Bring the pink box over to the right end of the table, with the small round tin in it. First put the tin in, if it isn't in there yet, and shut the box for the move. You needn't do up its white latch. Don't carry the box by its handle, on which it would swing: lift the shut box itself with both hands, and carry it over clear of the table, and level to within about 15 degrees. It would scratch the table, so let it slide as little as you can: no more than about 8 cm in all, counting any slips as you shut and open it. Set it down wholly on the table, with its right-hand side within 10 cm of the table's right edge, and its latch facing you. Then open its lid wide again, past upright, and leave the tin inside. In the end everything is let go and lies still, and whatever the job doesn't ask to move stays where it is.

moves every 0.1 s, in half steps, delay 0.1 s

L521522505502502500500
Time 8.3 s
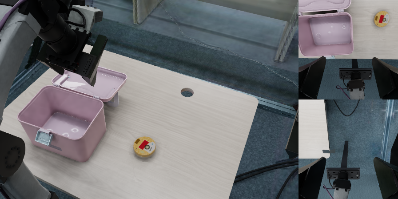C547 R578619322520589542590501456087 L457619381520589542590500456087

L542542509502506498500
L552552510504506497500
L557546511511504494500
L557540513517502493500
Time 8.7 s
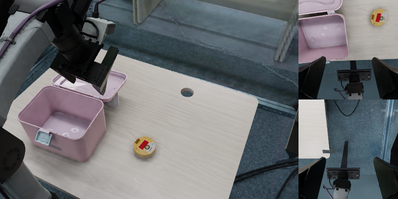C547 R578619322520589542590501456087 L463628382522591536587498451087

L555536511519502493500
L555536513521500493500
L555540515521500491500
L555540513521500491500
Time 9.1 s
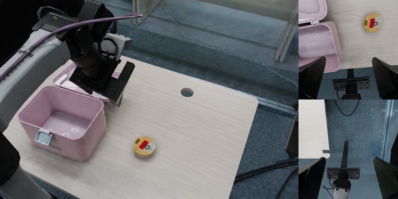C547 R578619322520589542590501456087 L473639381525589537585498447087

L555540513521500491500
L557540513523498490500
L557540511522498488500
L556540509524498488500
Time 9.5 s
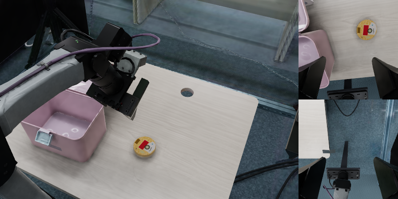C547 R578619322520589542590501456087 L480649381527588538583499444087

L554536509524498486500
L552530510524498486500
L541512514522496486500
L534504513520496487500
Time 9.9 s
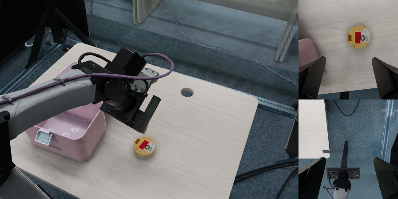C547 R578619322520589542590501456087 L489661378531586542581500441087

L528502512518496487500
L525506506516498489500
L521506505515498492500
L519498505515496492500
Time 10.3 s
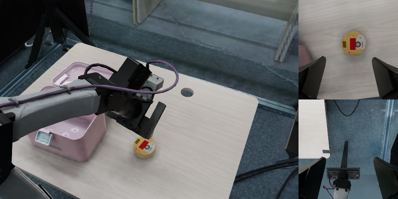C547 R578619322520589542590501456087 L493665378534583545580499441087

L515496508513496492500
L513496506511496492500
L511498504511496494500
L512500502509496494500
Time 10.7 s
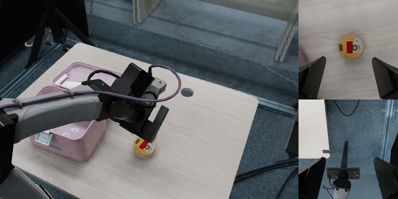C547 R578619322520589542590501456087 L495668378536581547580499440087

L511498502509496494500
L507494507509496494500
L503492508508496497500
L501490506508496497500
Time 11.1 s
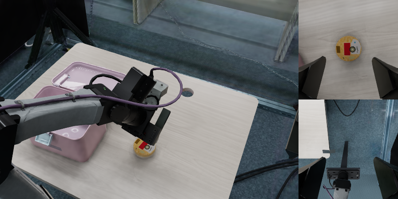C547 R578619322520589542590501456087 L497669377537580548580499440087

L501490506506496497500
L501490504506496497500
L501490504506498497500
L498492502
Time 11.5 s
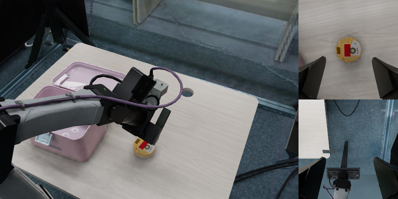C547 R578619322520589542590501456087 L497669378537579549580499441087

L498492502
L500492502
L500494502
hold
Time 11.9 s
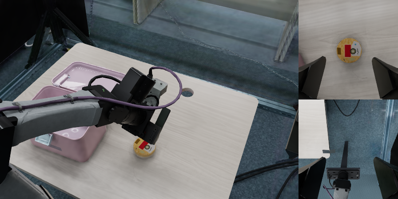C547 R578619322520589542590501456087 L497668378538577551581500441087

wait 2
R490510528505500505500 L502524500
R480520554508500513500 L502550502
R475526573513500516500 L504566501
R468526588516502522500 L507574503
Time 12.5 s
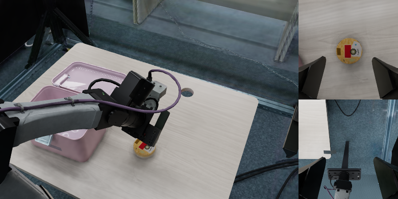C547 R578620323519589542590501456087 L497670378538577551581500441087

R464524593520502523500 L511576508
R462518591522504523500 L511574506
R458520594522504525495 L509564507
R455518596522504525495 L509552507
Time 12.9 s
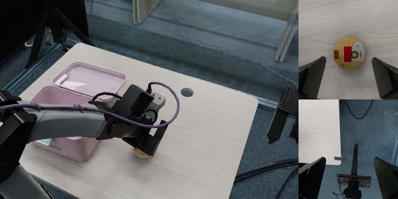C547 R573625334511588545590511457087 L496681377537578551581500441087

R456518594522502525500 L509544507
R455518594522502525500 L507540505
R453516595523502527500 L505538503
R450514593522502525500 L504536499
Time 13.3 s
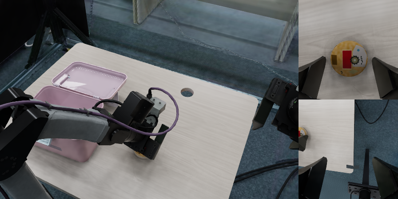C547 R567631348502585552587524457083 L497686378539576552581499441087

R447514596521502527500 L502530498497500505483
R446516594521502527500 L500526498497500505483
R446514592521500527500 L499524496495500505489
R444516590521500529495 L497522496495500505487
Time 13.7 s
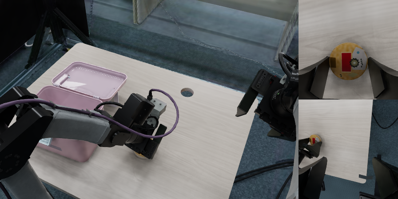C547 R561635360494582557584535459083 L498688379539576552581499441070

R442514592521500529495 L497524496495500505488
R442512590521500529500 L497522496495500505489
R438512591521498529500 L495522495495500505490
R435512589521498529500 L492522491493500507490
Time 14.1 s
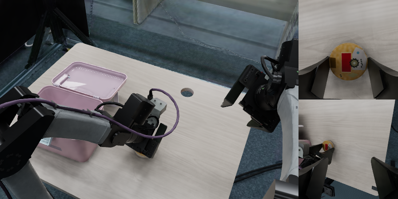C547 R554640371486577562580546461078 L498688379540575553581499441069

R437510585521498529500 L490522487493500507490
R433512586519496529500 L490502487491500508490
R431512586519496531500 L490482487491500508490
R432510582519496529500 L490466487491500508490
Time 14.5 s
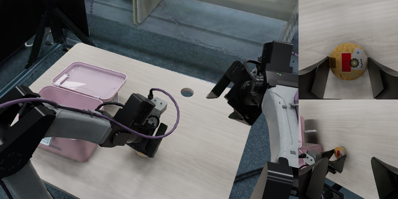C547 R546644382478571567574557464078 L499687380539575554581500441069

R432510578519496529495 L480442499493500505490
R431508576519496529495 L474418512498498500490
R429508576519494531500 L472394525501498494490
R429510572519494531500 L469380533504500489490
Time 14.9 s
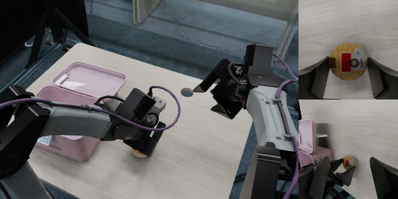C547 R537649393470564570568567468073 L495684379534579550582501443069

R428510568519494531500 L466378530506502489490
R428510566519494531500 L465384522504506489490
R444498552516494524500 L477410510503508491490
R441500548516494524500 L475410508505508491490
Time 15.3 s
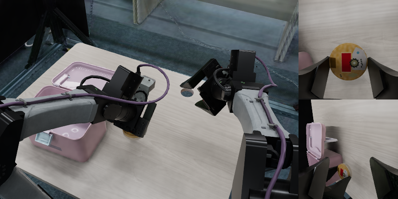C547 R530653401463557573560575472073 L490672385534577553585499447069

R437500547516494526500 L469408507507508491490
R427504552519492527500 L458392513508506489490
R438508540514492524500 L470398513510506488490
R437510539512492524500 L463406512511506490490
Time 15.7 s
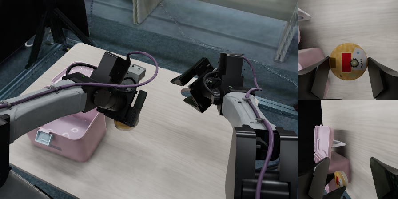C547 R521656408457549576553582478073 L483663388534577554586498449069

R437506539514492526500 L453416508509506492490
R430506544517492528500 L435416513509502494490
R439502534514492524500 L451420510511504494490
R436498533516490524494 L450428506509506494490
